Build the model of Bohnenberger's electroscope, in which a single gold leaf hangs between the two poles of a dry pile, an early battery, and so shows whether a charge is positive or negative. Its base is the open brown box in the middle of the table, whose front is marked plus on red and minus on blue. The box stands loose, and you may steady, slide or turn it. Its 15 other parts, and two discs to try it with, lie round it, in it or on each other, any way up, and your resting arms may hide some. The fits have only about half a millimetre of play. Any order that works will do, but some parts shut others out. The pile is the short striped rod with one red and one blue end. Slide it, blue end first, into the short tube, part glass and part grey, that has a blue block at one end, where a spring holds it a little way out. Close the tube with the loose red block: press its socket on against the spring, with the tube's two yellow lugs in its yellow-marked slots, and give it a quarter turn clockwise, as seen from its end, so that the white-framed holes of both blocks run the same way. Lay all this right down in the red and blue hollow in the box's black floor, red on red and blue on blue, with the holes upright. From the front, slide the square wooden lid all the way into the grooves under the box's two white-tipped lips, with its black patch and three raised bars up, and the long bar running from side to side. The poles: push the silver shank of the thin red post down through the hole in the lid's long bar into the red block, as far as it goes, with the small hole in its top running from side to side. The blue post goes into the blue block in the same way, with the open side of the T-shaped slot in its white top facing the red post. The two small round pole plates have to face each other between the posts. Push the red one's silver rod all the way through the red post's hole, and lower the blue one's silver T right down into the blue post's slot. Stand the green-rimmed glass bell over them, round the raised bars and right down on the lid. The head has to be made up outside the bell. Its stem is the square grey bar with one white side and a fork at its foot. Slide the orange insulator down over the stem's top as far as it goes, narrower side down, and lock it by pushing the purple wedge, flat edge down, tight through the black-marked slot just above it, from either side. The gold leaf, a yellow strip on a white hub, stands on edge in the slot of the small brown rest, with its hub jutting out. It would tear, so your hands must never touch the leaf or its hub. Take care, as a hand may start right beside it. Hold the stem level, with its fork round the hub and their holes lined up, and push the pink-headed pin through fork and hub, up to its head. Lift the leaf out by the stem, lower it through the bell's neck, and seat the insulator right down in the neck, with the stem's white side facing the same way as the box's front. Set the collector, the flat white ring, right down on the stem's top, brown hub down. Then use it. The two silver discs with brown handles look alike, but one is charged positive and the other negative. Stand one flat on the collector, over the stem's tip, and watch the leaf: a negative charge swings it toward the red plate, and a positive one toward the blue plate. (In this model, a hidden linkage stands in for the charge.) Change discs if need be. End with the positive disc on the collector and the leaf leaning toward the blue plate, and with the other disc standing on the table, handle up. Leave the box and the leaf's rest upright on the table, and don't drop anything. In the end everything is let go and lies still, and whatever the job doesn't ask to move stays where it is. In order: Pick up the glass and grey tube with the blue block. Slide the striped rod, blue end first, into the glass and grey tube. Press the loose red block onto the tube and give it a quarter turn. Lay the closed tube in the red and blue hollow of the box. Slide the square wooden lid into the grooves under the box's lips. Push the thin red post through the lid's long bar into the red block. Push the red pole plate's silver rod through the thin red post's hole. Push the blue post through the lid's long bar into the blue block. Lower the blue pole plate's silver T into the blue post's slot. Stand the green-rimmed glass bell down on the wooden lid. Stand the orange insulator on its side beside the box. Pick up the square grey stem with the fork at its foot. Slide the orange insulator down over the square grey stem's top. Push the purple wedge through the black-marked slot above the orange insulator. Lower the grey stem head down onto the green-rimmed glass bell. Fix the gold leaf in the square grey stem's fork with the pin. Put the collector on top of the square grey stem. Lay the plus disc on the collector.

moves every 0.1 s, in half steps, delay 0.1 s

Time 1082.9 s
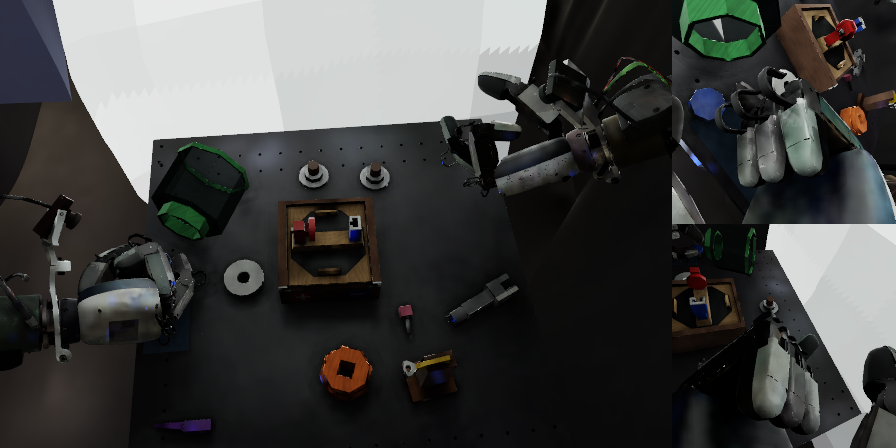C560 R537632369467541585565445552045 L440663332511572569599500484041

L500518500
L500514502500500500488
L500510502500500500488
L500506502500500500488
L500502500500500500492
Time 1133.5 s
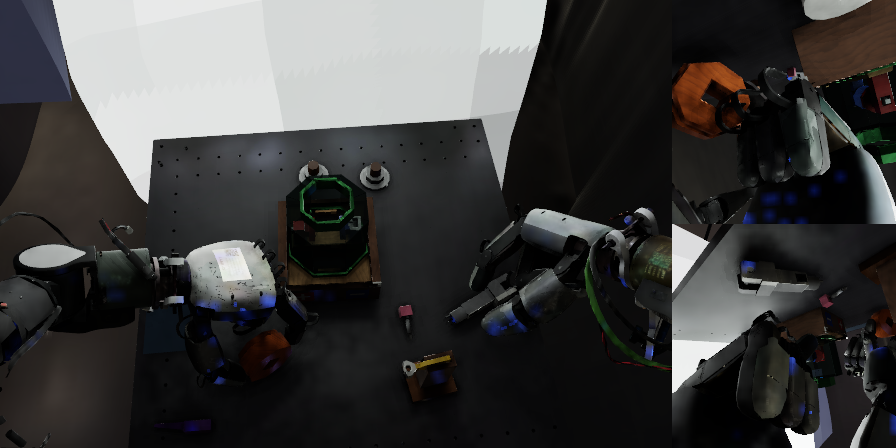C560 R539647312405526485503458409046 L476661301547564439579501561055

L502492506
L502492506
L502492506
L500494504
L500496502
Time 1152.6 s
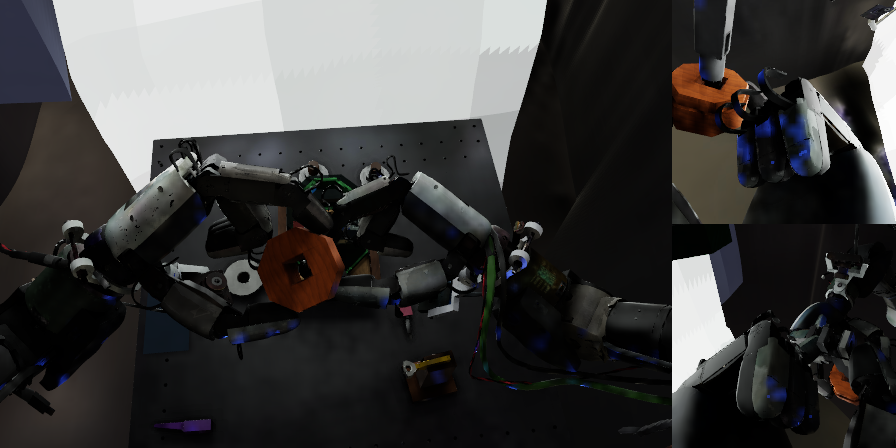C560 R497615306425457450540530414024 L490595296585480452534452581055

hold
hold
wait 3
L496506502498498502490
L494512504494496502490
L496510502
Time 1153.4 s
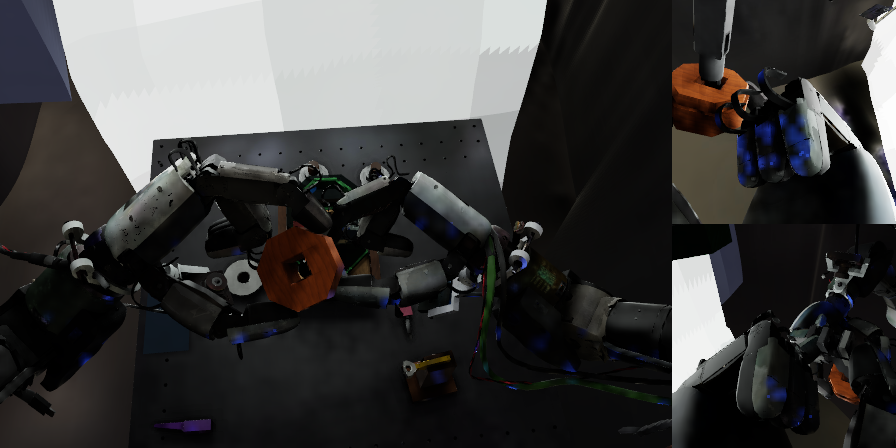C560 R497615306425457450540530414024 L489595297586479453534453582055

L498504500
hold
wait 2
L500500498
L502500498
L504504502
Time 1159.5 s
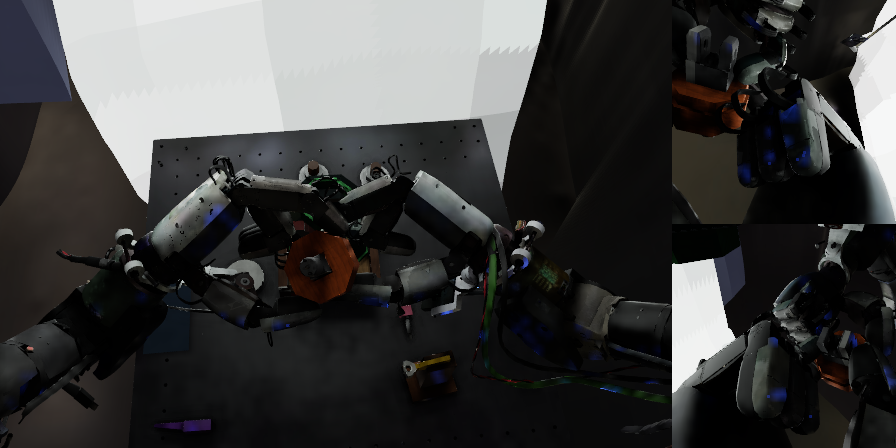C560 R497616307424458450540530413024 L493609304586477454532453582055

L500502500500500500522
R500516504500502494490 L498492496500502496513
R500518504499502492490 L498490496502502496508
R502514504 L498490498502502498506
R502510504 L498490498502502498505
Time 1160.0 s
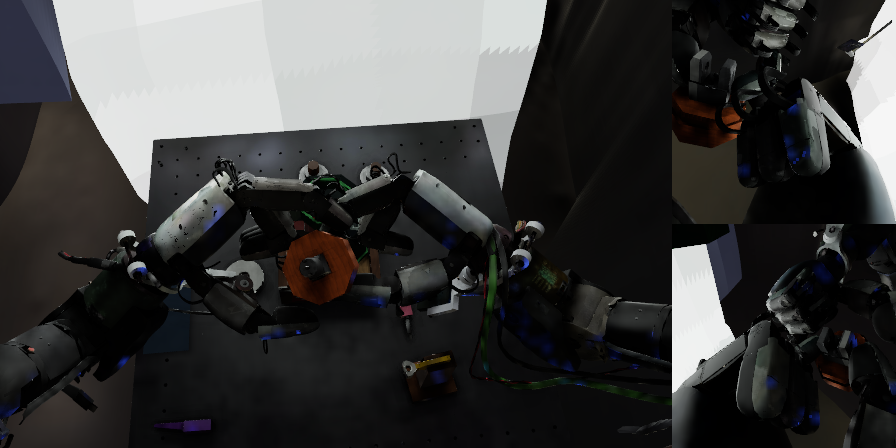C560 R497614306425457449540531414024 L493611304586479454533455583071

R502510504 L498490498
R502510506 L498490498
R502510506 L498490498
R502510506 L498490498
R502510506 L483468491
R502510506 L467444486500500496500
R502508504 L455432491506486500500
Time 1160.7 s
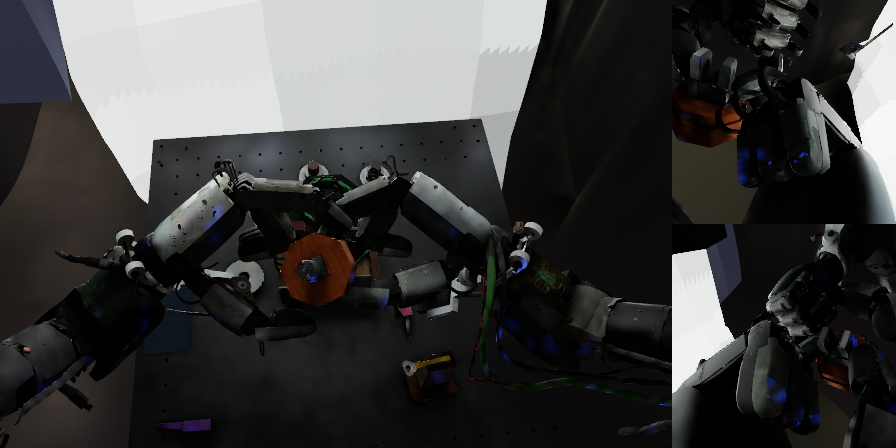C560 R496614306425457450541530414024 L492609303586479454534456583072

R502504502 L452432498512472505500
L458444499510466507500
R502504502 L466456499509464509500
R502504502 L470466496507466511495
L472472494505468510495
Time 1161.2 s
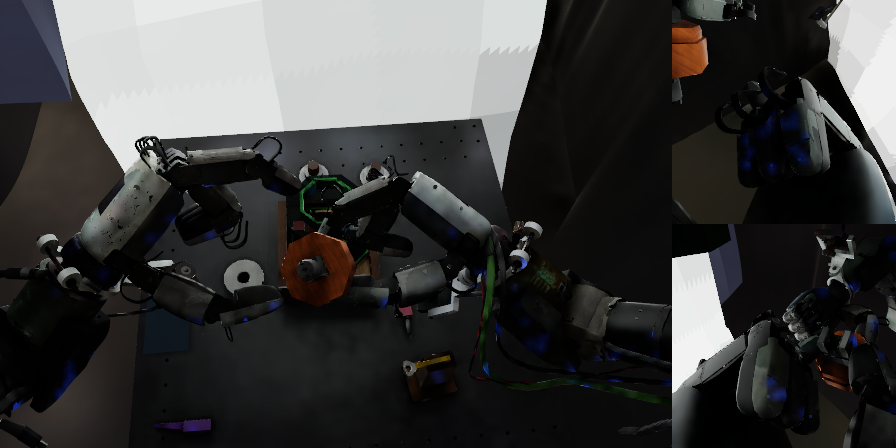C560 R497615306425457450541530414024 L484600305597489477515451586072

L473476492503468512495
L475478490501466514500
L475482484499468516494
L475484480499470516495
L475490480499470518493
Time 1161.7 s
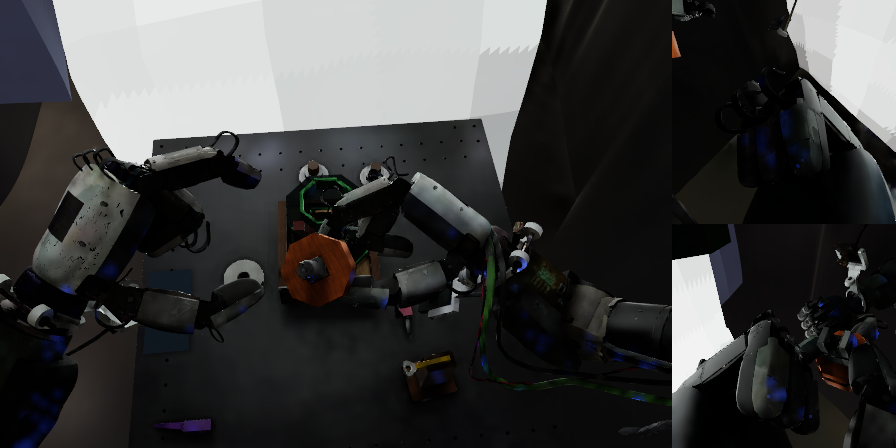C560 R497615306425458450541530414024 L478598305600505507496450587068

L476494478497470518495
L478502476493472520493
L480508474492472521495
L480516474490474521493
L482522473488476521495
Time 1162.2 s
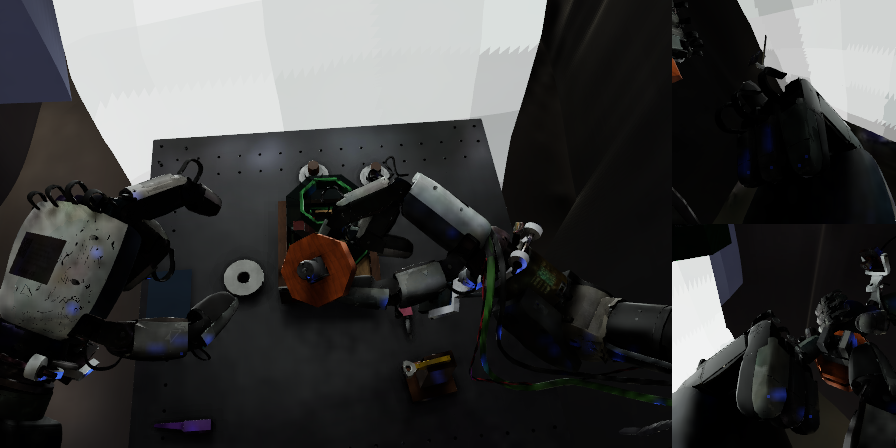C560 R497615306425458450541530414024 L471602302591527532484453587059

L480530474486478523492
L482534477486480523494
L479546480484482523488
L483554483480484523490
L485560487478488522487
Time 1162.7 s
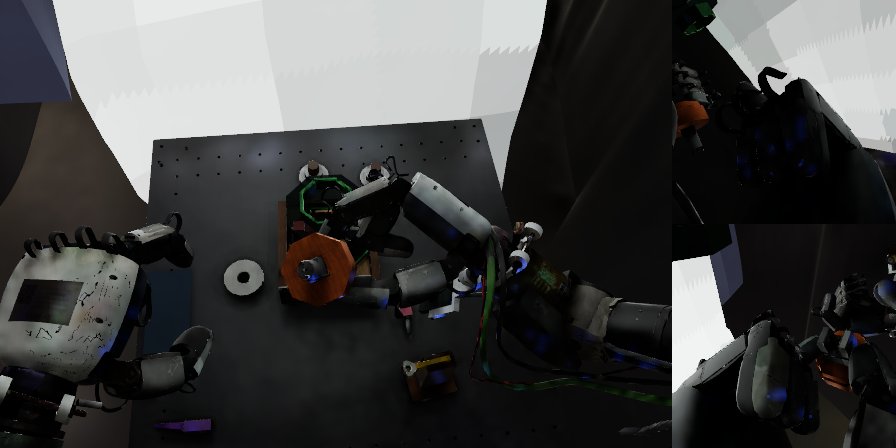C560 R497615306425458450541530414024 L464614297573554542478460589047

L493560489481492517491
L498542494487496509495
L501546490485498511495
L493556487481498519500
L501542490485498511500
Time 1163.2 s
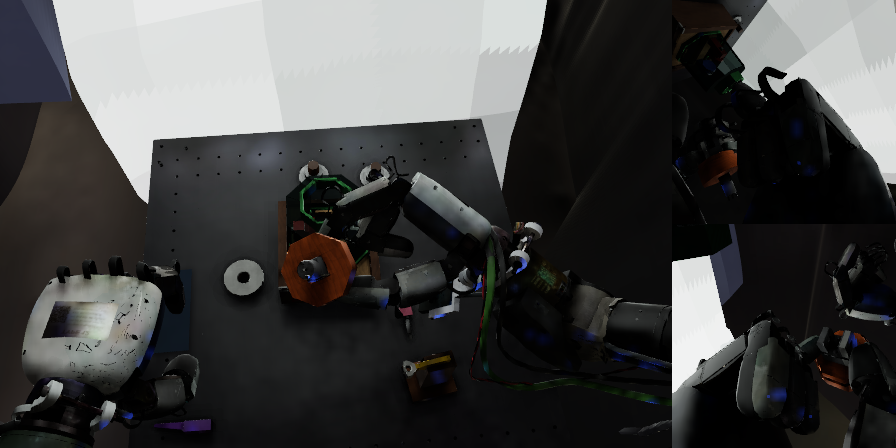C560 R497615306425458450541530414024 L460629294558573535479471594035

L505542484485502511500
L499552480481502519500
L503540484485500511500
L511538481483504509500
L506546474481508517500
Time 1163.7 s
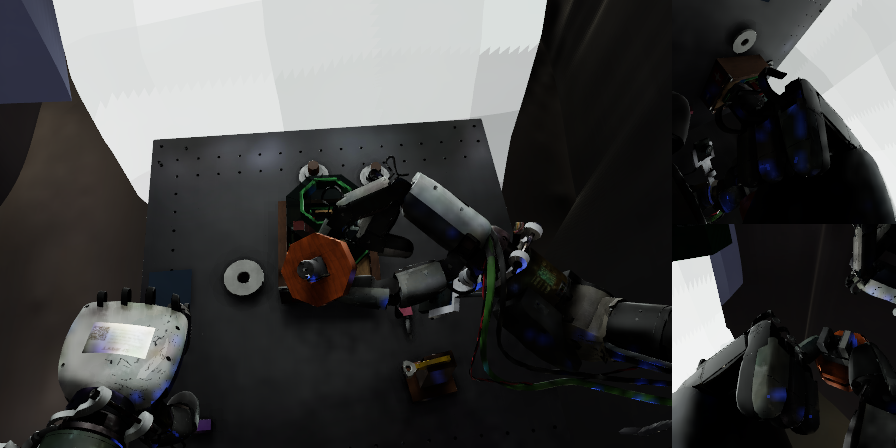C560 R497615306425458450541530414024 L458642289544588520485485598034

L509532481485506507500
L511528483488506505500
L505530482487506509500
L507530484489504507500
L509522489492504505500
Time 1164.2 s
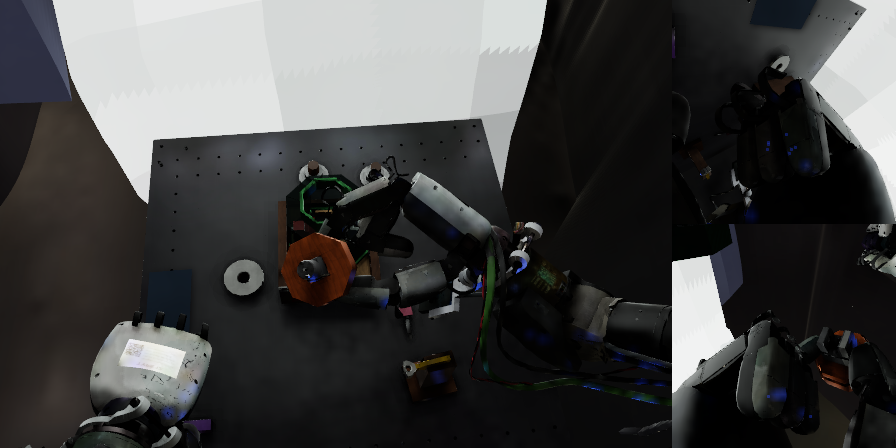C560 R497615306425458450541530414024 L459650283536593506493496600034

L504520494
L504516502
L500516502
L500514502
L500514502
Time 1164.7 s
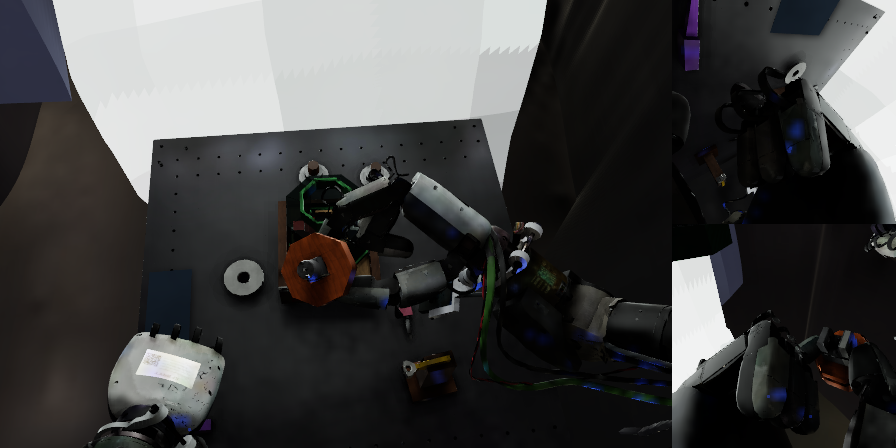C560 R497615306425458450541530414024 L460656282534594501495500600034

L500514502
L498512504
L498506504
L498500504
L500498506
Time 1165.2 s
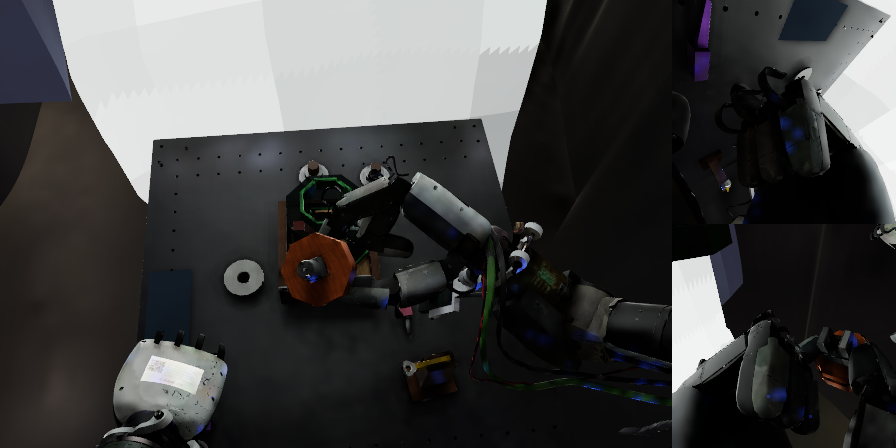C560 R497615306425458450541530414024 L460659281534594501495501600034

L500496506
L500496506
L500496506
L500494506
L498494506
L498494506
L498496504
L500496506
L500496504
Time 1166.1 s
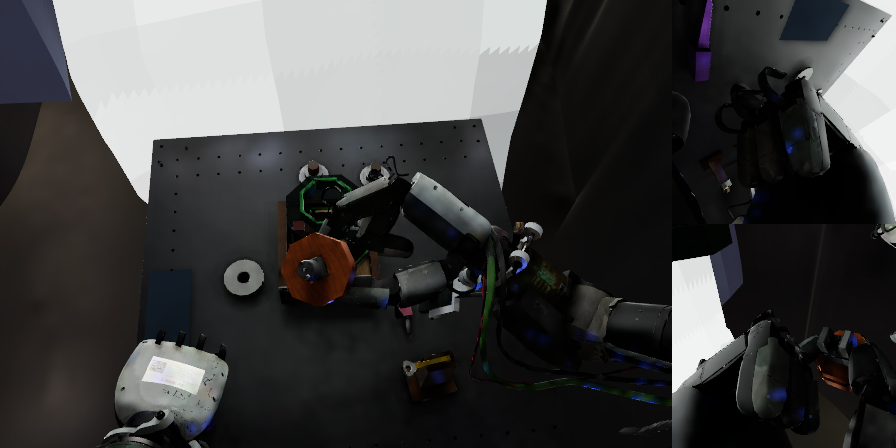C560 R497615306425458450541530414024 L460659281534594501495501600034

L498494506
L500494506
L498494506
L500494506
L498494506
L500496504
L500496504
L500494504
L500494506
L498494506
L498496506
L498496506
L500494506
L500494506
L501506508492496499495
L503516508484496499495
L511516515484496495500
L509508515492498495500
L507506513498498496492
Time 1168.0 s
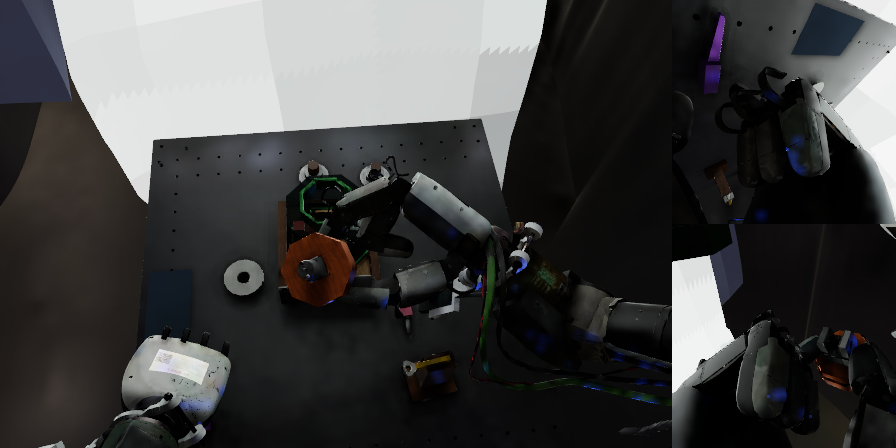C560 R497615306425458450541530414024 L460663281533594491494511599030

L503510508500498498492
L502512506500496498495
L500514504
L500512504
L498506504
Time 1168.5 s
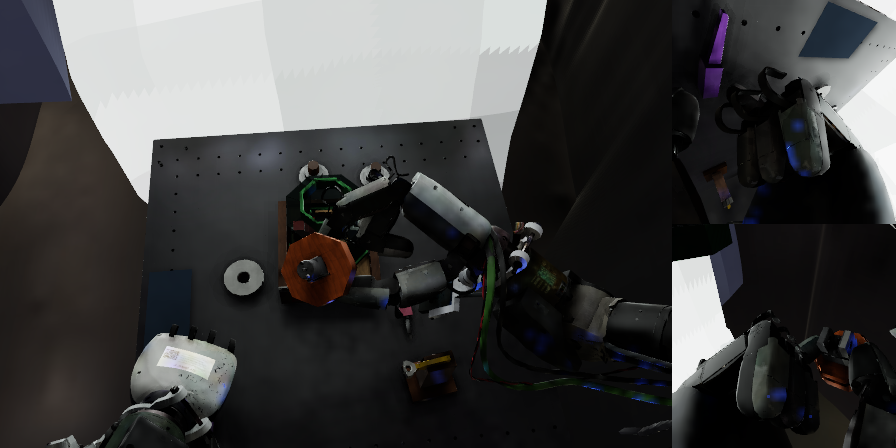C560 R497615306425458450541530414024 L461665282535593490495513599024

L498500506
L498498506
L498496506
L500496504
L500496506
L500496506
L500496504
L498496506
L498496506
L500496504
L498496506
L498496504
L500496504
L500496506
L498496506
L498496506
L498496506
L498496506
L498496506
L500496506
L498496506
L500496504
L498496504
L498496506
L498498506
L498502504
L500504504
L500500500500500500500
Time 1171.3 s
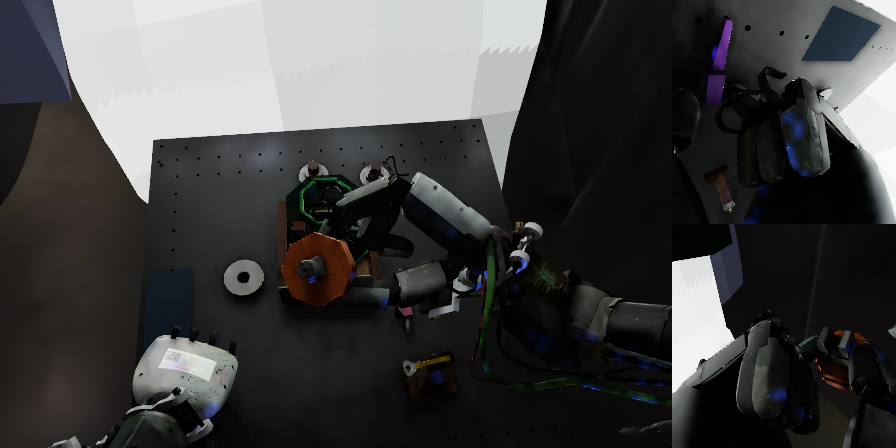C560 R497615306425458450541530414024 L461667283535593490495512599023

hold
hold
hold
hold
L500498500
L500498498500496498500
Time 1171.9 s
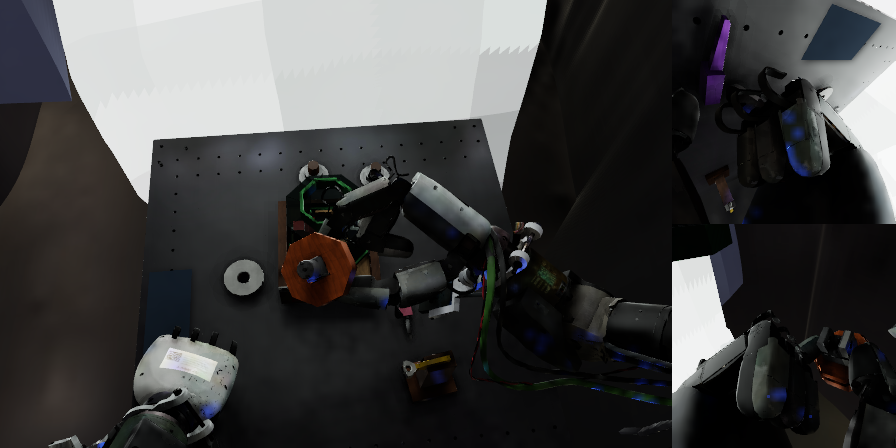C560 R497615306425458450541530414024 L461667283534593490495512599023

L500500498500496498494
L498504500500498500494
L498504500502498500491
L500504500502498500493
L500504500500500500493
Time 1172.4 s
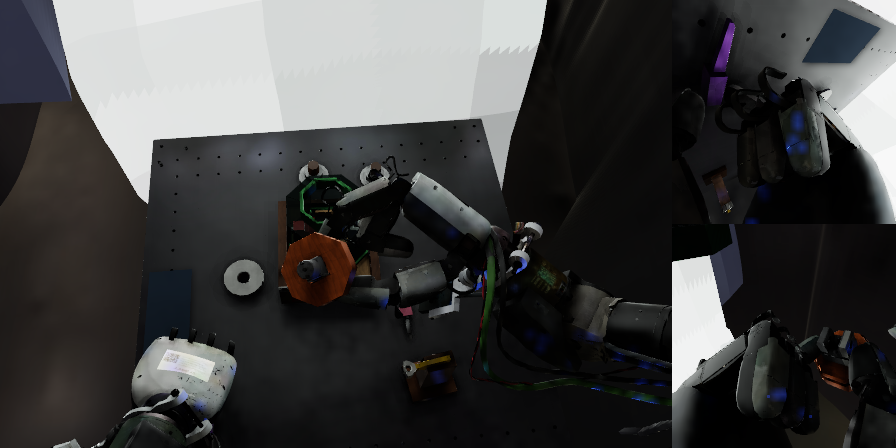C560 R497615306425458450541530414024 L461667282536593491493512599016

L500502500500500500495
L500502500500500500495
hold
hold
hold
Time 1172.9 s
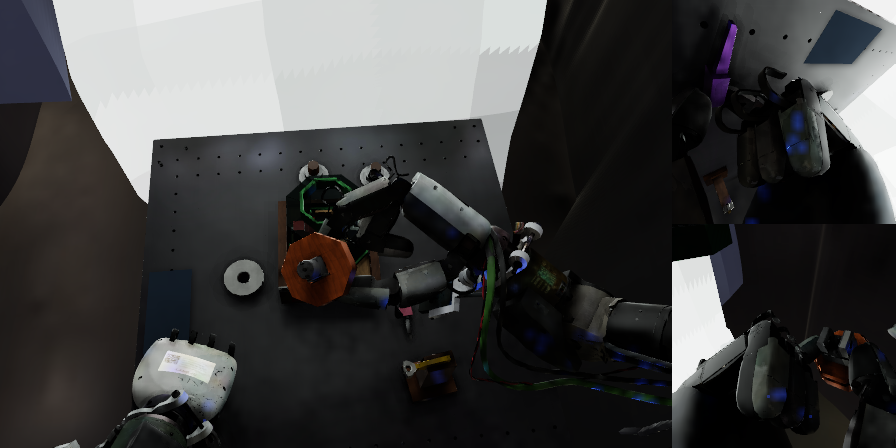C560 R497615306425458450541530414024 L461668282536593491494513599010

hold
L500500500500500500493
L500500500500500500493
L500500500500500500493
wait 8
R512494527491506511490 L501474508502500498493
R524490554482514523490 L501448516502498496493
R528492560482518525490 L503446544507494488493
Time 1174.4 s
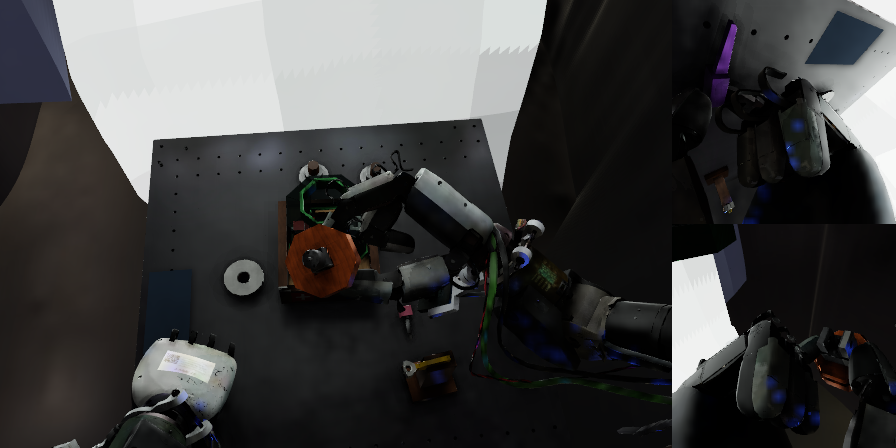C560 R498614310426451454537528411024 L461666282536593489494514599010

R522496550485514519490 L505456571514492479493
R517496541485510519490 L500468580514492479493
R515496541487510519490 L492474580511492483493
R517496541487510517490 L492474582509492481493
R517496541485510517490 L494474582510492479493
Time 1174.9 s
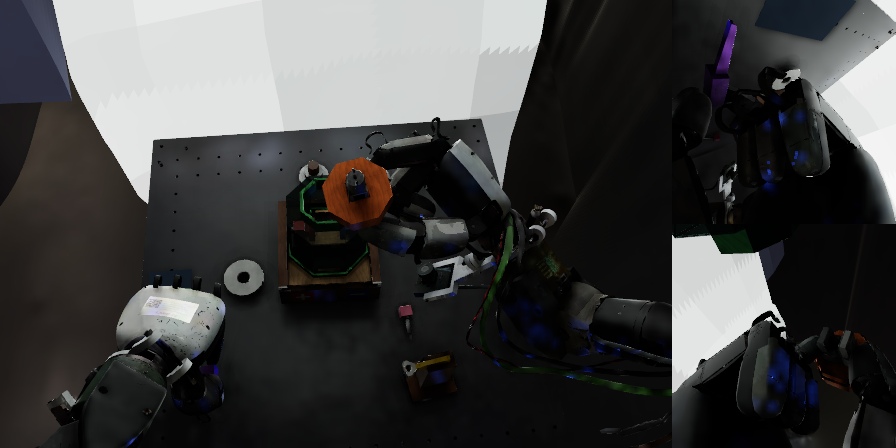C560 R504612322431433471521520404024 L463658297552586498489509599009

R510498525491508511490 L496482556507496486493
R510498525491508511490 L492478554507496488493
R514496533489508515490 L491472564505494482493
R517494541487510517490 L491466574508492479493
R512496529491508509490 L488474555507494486493
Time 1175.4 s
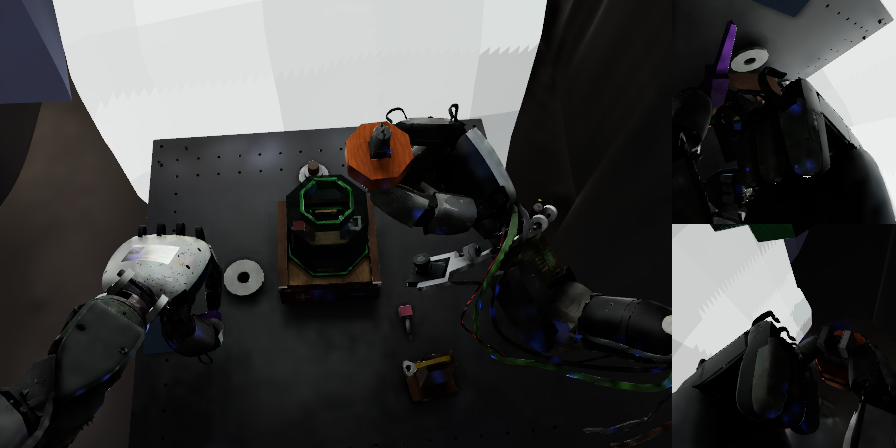C560 R508611331439422484512511401024 L462652311565576504486507599009

R503498510 L488476555505494488493
L493470562503494480494
L495464572504494476494
L488476553503496488494
L492478556501496486494
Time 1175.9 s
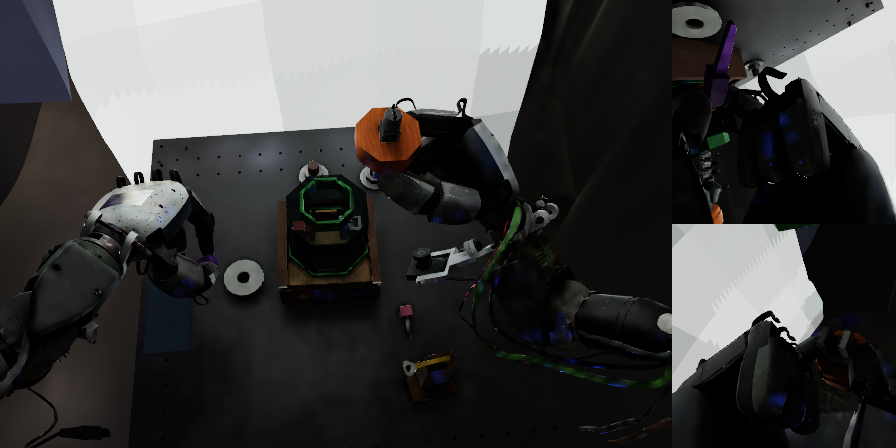C560 R510611333441420488509509401024 L459645326576564510481507598009

L503474564500496478494
L509472571498496476494
L509472575496494476494
L514472575494494473494
L519476568496496476494
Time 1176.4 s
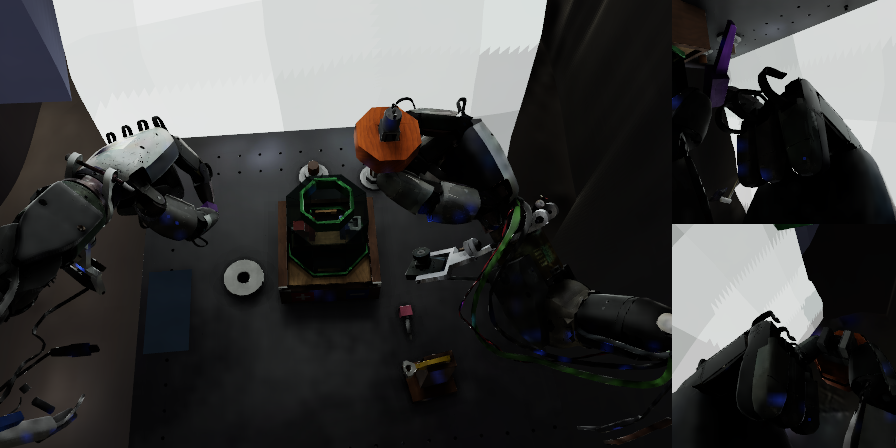C560 R509610333441420488509509401024 L461640339587549511479515597009

L523476568492496475494
L527472568490494473494
L524476558492494479494
L524474558489494481494
L527468562486492475494
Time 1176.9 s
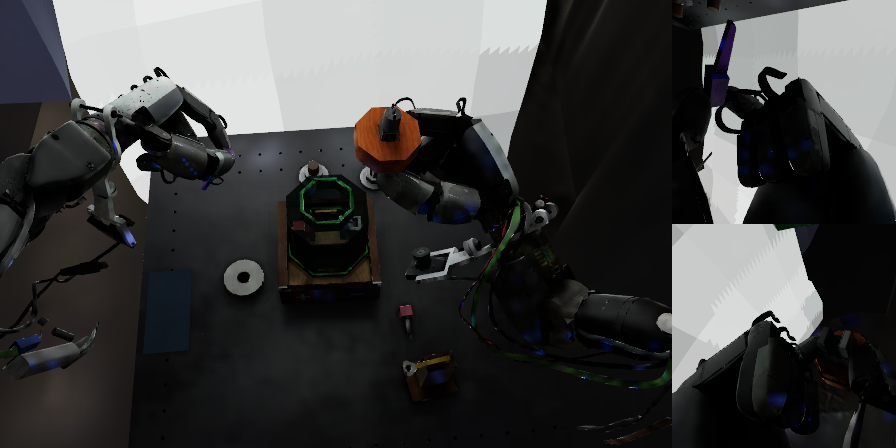C560 R509610333441420488509509401024 L465634354595529513478529593009

L522474550491494483494
L525470548489492481494
L528462552484488475494
L530454556482486473494
L530452554482484473494
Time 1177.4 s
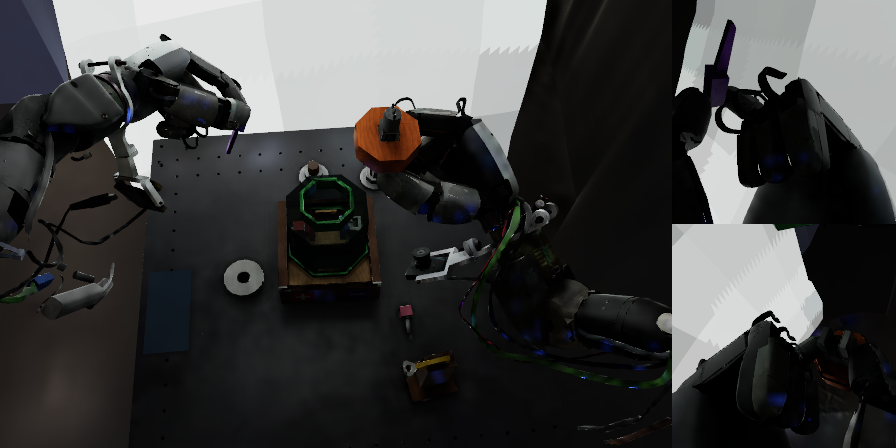C560 R509610333441420488509509401024 L470627366597511520477546586009

L531452546480484472494
L531454542480484474494
L534452533480484474494
L536450525478486474494
L541450511476490474494
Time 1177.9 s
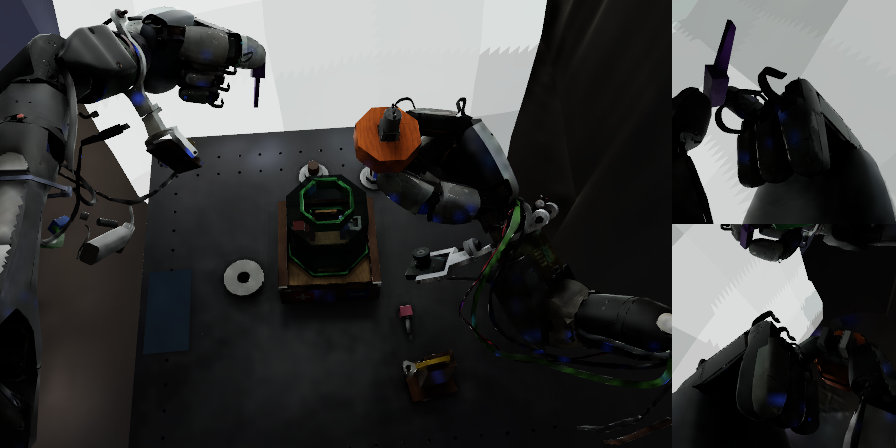C560 R509610333441420488509509401024 L475616375594493535479567571009

L548448506474490472494
L553450494474496474494
L557450484474500476494
L560452472474504478494
L559456462473510482494
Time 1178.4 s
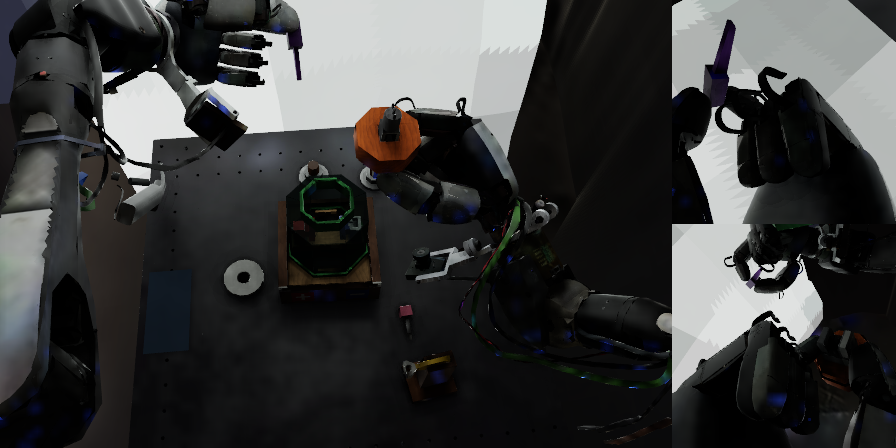C560 R509610333441420488509509401024 L487604375587481545493587548009

L545468465483512489494
L537470465481508491494
L537468457477506490494
L533470454479508492494
L531470454482508495494
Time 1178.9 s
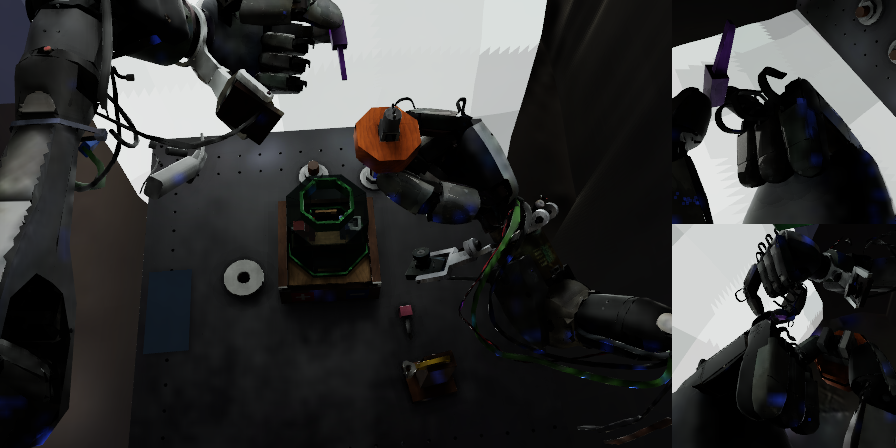C560 R509610333441420488509509401024 L497598366588482544504595531009

L525476458480506499494
L521480459482506499494
L516480467486504499494
L510486479494504500494
L503494482
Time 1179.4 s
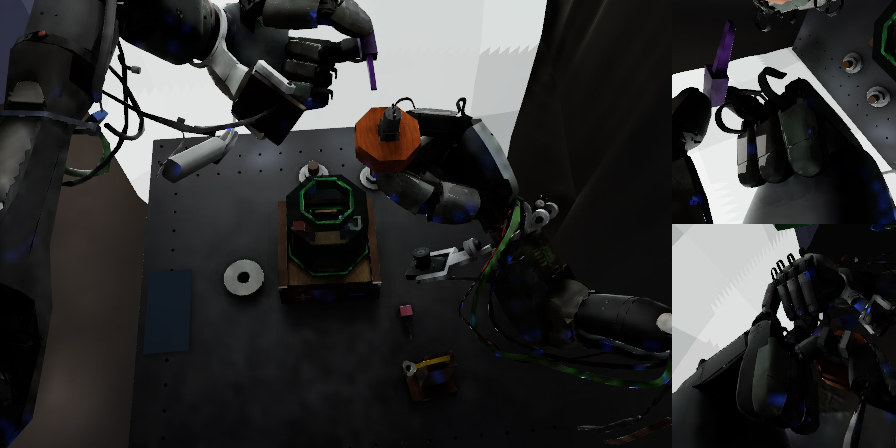C560 R509610333441420488509509401024 L503594357589487543507599516009

L501498484498500500494
L499500482
L499498484498500500494
L499498484
L499498484498500500494
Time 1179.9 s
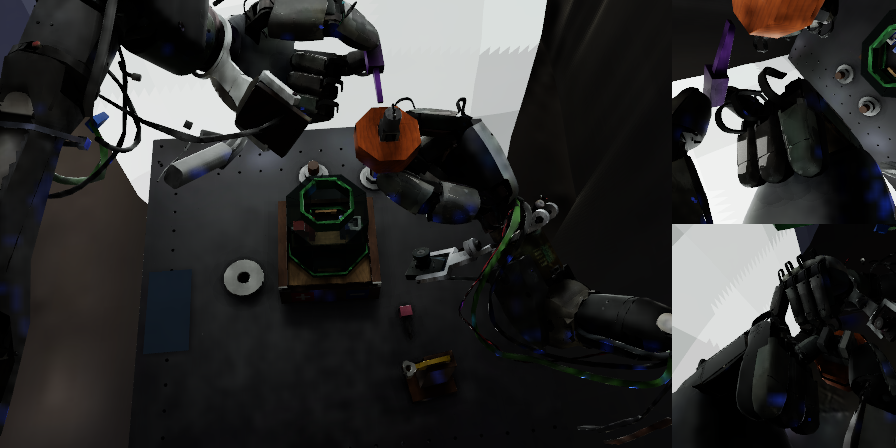C560 R509610333441420488509509401024 L505595353589488543507599512009

L499498484
L499496490
L496496496
L496496500
L496496502
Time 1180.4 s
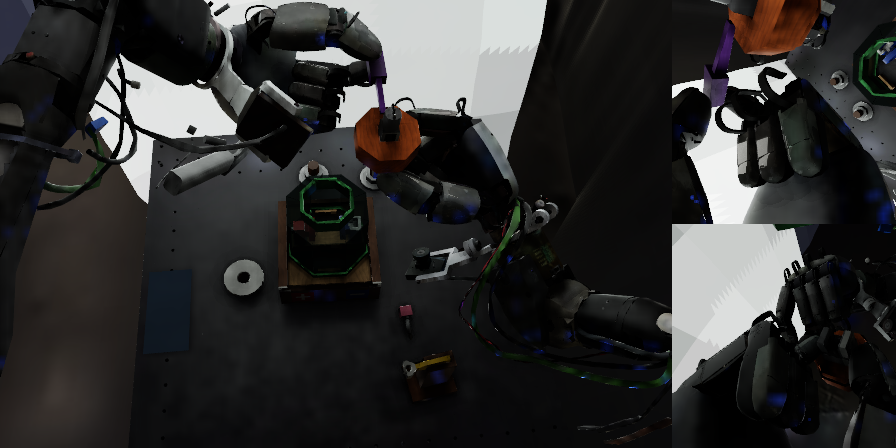C560 R509610333441420488509509401024 L505595350590489543507599511009

L498496500
L498496502
L498496502
L498496502
L498496502
L498496502
L498496502
L500496502
L498496500
L500496500
L498496502
L498496502
L498496502
L500496502
L500496502
L500496502
L500496502
L498496502
L500496500
L498496500
L498496502
L500496502
L502498500502500504494
L506500500502502506494
L508500499504502506494
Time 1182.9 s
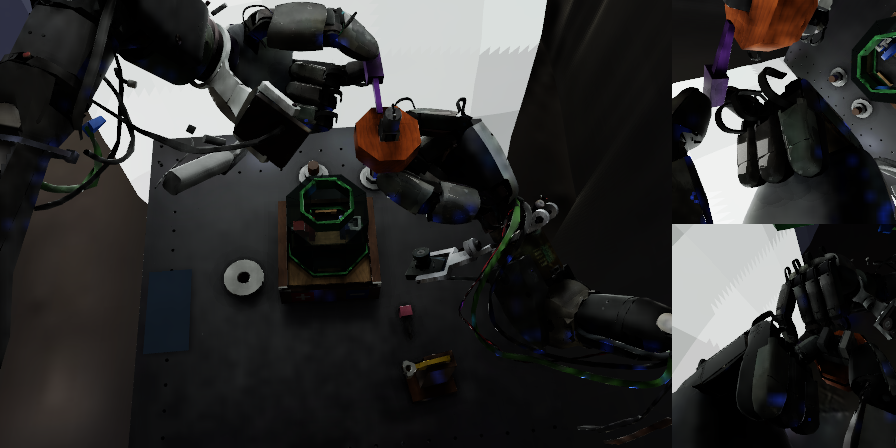C560 R509610333441420488509509401024 L504595351590490543505599512009

L512500497503502508494
L508498499
L506496498
L504496498
hold
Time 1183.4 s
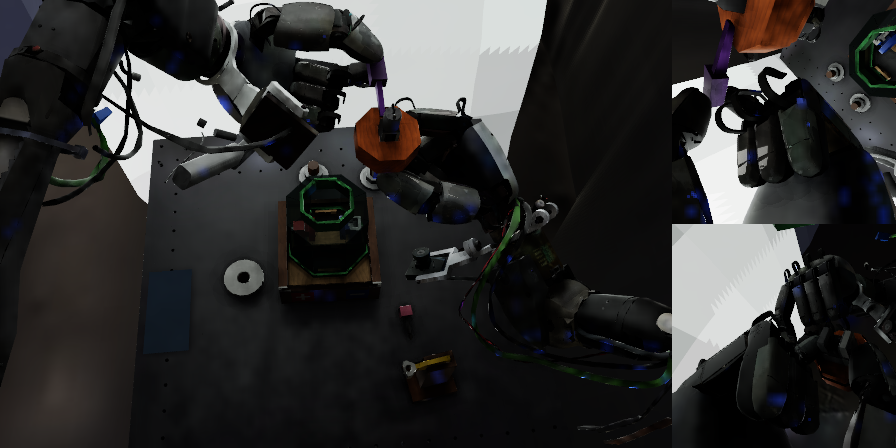C560 R509610333441420488509509401024 L505596351590494543501599513009

hold
hold
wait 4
L502500498
L502500496
L504502494
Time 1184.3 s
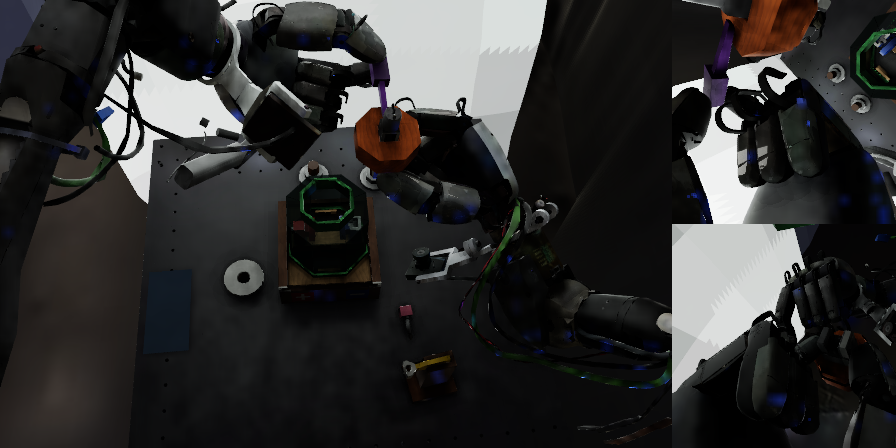C560 R509610333441420488509509401024 L506596350590494542501599513009

L502502494
hold
hold
hold
hold
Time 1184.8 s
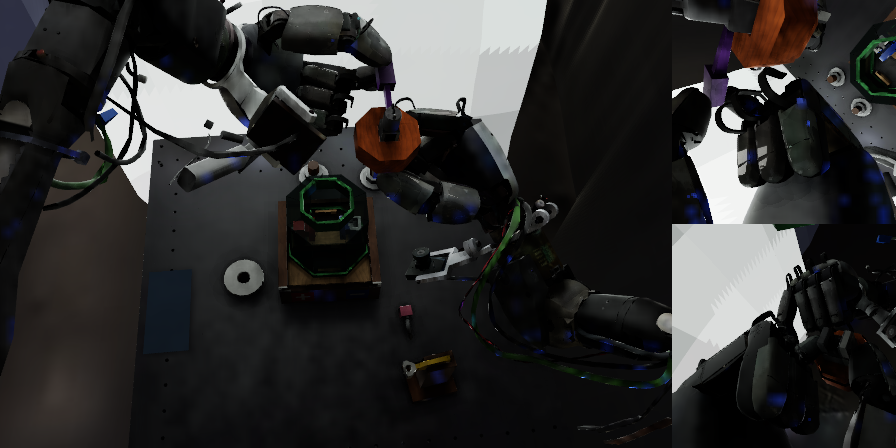C560 R509610333441420488509509401024 L507595349591493542501599513009

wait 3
L500502502
hold
L498502502
L498504500
L498504500
hold
L498502498
L500502496
L500502494
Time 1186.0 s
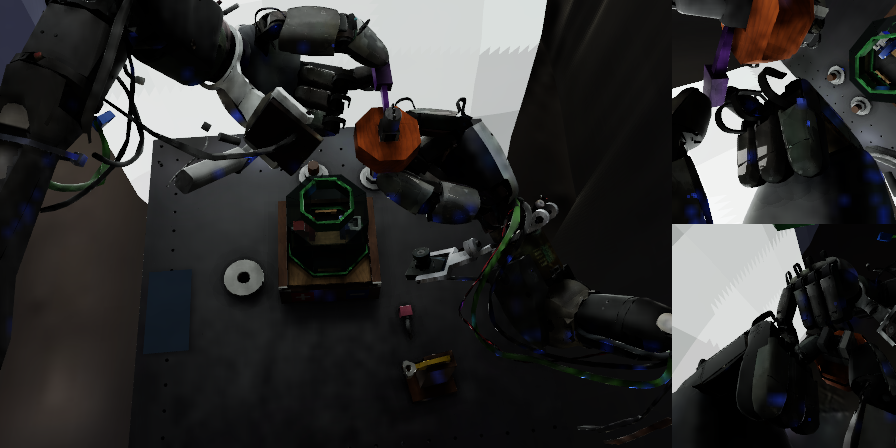C560 R509610333441420488509509401024 L506596349590493542501599513009

L501502492
L501502492
L501502492
L501502492
L501500492
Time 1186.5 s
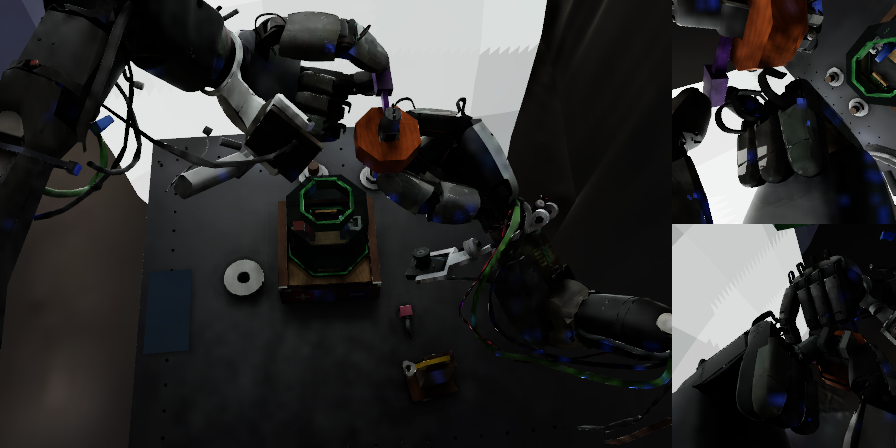C560 R509610333441420488509509401024 L507596348590493542501599513009

L501500492
L501500492
L500502494
hold
hold
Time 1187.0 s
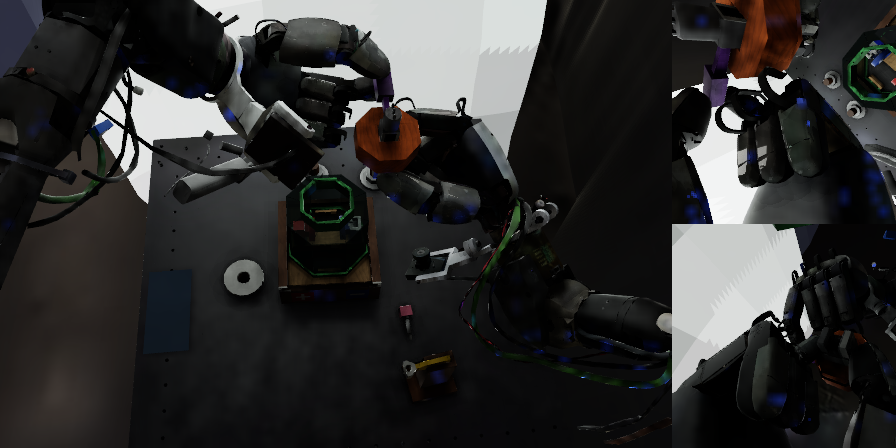C560 R509610333441420488509509401024 L507596346590493542501599513009

hold
hold
L500500498496502498494
L502502494494502498494
L503504492494502500494
L503506490494504500494
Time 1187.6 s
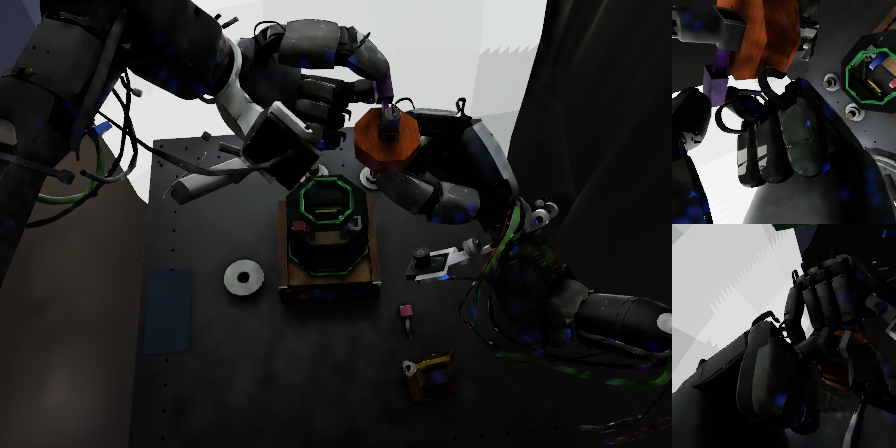C560 R509610333441420487509509401024 L507596346591493542502599512009

L503504490
L501504490
L501502488
L501502486
L503502486
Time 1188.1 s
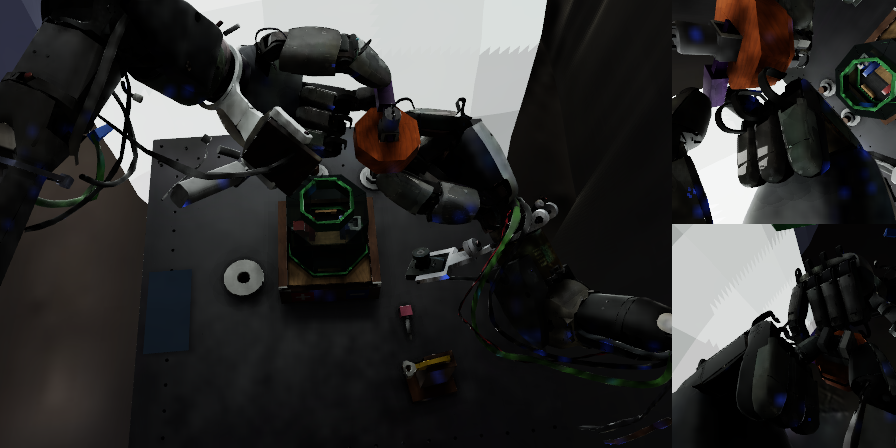C560 R509610333441420487509509401024 L507597344591493541503600509009

L503502484
L503502482
L503502480
L505502482
L507502486
